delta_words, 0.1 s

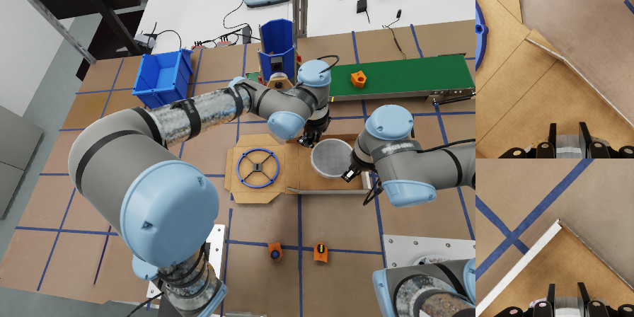R 201 775 281, -4 100 4, -75 0 -66, 24. L 96 773 402, 3 100 -5, 75 1 66, 25. Camera 859, -20 89 42, 98 22 0

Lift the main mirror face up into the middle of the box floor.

R left 3 down 18 away 3 tipaway 1 tipleft 1 L right 3 down 21 near 3 tipaway 0 close 1
